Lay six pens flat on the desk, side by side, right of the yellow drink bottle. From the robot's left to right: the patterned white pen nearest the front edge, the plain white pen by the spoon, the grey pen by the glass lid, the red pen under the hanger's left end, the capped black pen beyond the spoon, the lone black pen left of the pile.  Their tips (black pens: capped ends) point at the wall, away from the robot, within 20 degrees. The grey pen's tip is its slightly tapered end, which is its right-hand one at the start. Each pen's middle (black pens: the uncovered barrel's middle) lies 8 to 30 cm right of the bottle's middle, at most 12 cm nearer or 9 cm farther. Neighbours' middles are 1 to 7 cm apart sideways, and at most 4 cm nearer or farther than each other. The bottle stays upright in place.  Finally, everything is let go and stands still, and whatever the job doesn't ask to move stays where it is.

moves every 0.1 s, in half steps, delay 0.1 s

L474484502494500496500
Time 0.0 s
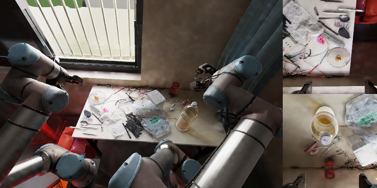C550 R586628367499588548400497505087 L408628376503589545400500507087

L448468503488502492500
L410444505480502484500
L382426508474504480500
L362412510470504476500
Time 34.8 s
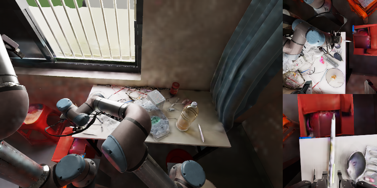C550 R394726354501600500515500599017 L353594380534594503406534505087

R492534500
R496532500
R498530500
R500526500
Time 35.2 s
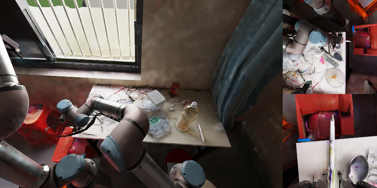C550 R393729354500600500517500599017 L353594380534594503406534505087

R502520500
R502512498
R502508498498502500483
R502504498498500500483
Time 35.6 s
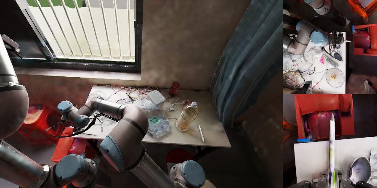C550 R392732354500600500517500599017 L353594380534594503406534505087

R502504498498500500483
hold
R502502500500500500492
R502502500500500500492
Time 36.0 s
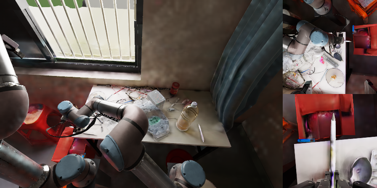C550 R392732354500600500517500599009 L353594380534594503406534505087

R502502500500500500492
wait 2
R504502500
R504502500
R504484500
R504466500
R510436498
R512406498
R522376496
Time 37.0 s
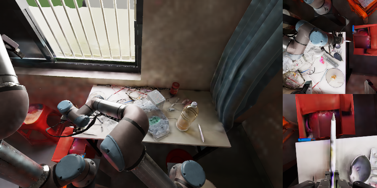C550 R393729353501600500517500599009 L353594380534594503406534505087

R534360493
R548362489
R560370485
R562396483
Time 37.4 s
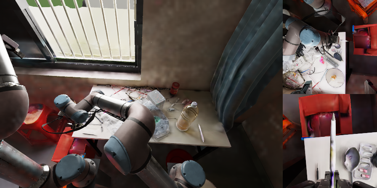C550 R396714353500600500517500599009 L353594380534594503406534505087

R562416483
R546444487
R532464491
R518480496
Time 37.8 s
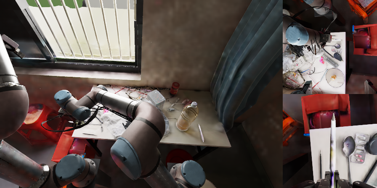C550 R403704351500600500517500599009 L353594380534594503406534505087

R510488498
R504494500
R502496500
hold
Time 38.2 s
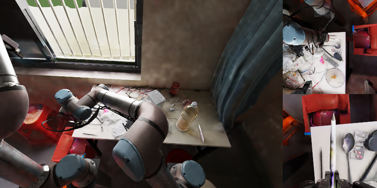C550 R405702351500600500517500599009 L353594380534594503406534505087

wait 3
R504498508500502500492
R521488532500506500492
R549474565500512500492
R588456607500518500492
R632438646500526500492
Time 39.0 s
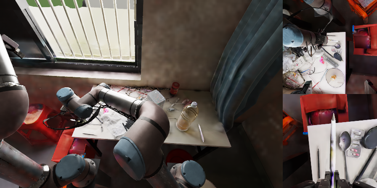C550 R407701354500600500519500598009 L353594380534594503406534505087

R681420681500534500492
R652434648500528500492
R689422661500532500492
R731412670500538500492
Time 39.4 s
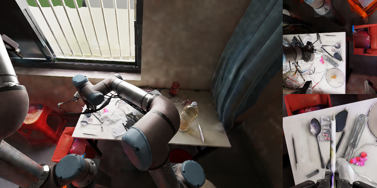C550 R425692373500600500531500595009 L353594380534594503406534505087

R692428637500532500492
R742414646500538500492
R684436603500530500492
R740420612500538500492
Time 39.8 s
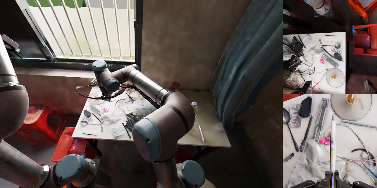C550 R450683391500600500544500590009 L353594380534594503406534505087

R685440581500528500492
R749424588500538500492
R695442563500530500492
R761424562500540500492
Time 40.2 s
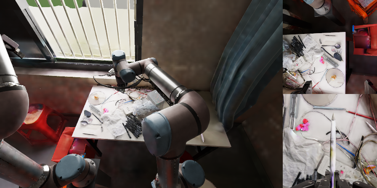C550 R476674403500600500556500583009 L353594380534594503406534505087

R703442543500530500492
R765426534500540500492
R704444519500532500492
R764430504500542500492
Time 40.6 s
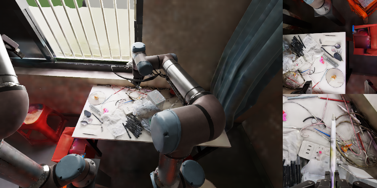C550 R504666409500600500568500574009 L353594380534594503406534505087

R702448497500532500492
R756434476500542500492
R694450477500532500492
R741440450500542500492
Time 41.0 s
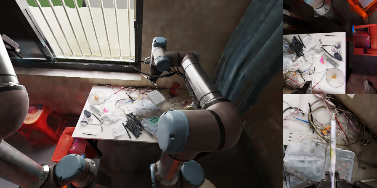C550 R532659409500600500578500562009 L353594380534594503406534505087

R773432420500550500492
R725446426500542500492
R742440398500548500492
R740442372500550500492
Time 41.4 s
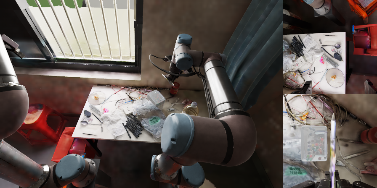C550 R561651402500600500588500547009 L353594380534594503406534505087

R686454393500540500492
R688454371500544500492
R678456355500546500492
R673458337500550502492
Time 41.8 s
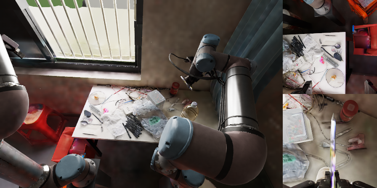C550 R586645388500600500595500530009 L353594380534594503406534505087

R659460327500550502492
R635466330500548502492
R609472344500544500492
R584478365500538500492
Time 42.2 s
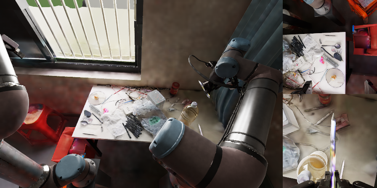C550 R606640369500600500600500510009 L353594380534594503406534505087

R560484391500530500492
R541490421500522500492
R525494450500514500492
R514498472500508500492
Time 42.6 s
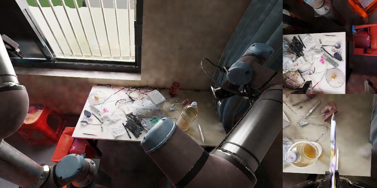C550 R615637355500600500600500496009 L353594380534594503406534505087

R508500486
R504500494
hold
hold
